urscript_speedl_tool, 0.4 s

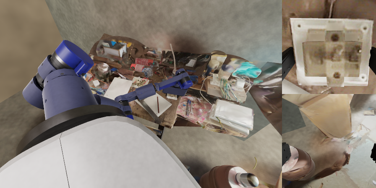R 744 710 -131, 69 59 42, 53 -1 -85, 82. L 226 736 631, 5 97 26, 98 1 -22, 73. Base. Head 60 49. Camera 723, 0 75 66, 100 0 0

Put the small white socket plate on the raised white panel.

speedl(in_tool([0.000, 0.000, 0.000, 0.00, 0.00, 0.00]), a=5) # right
rq_move(0) # right
speedl(in_tool([0.002, -0.002, -0.026, 0.01, 0.00, 0.00]), a=5) # left
rq_move(152) # left
set_base([0.000, 0.000, 0.000])
set_head([0.00, 0.00])
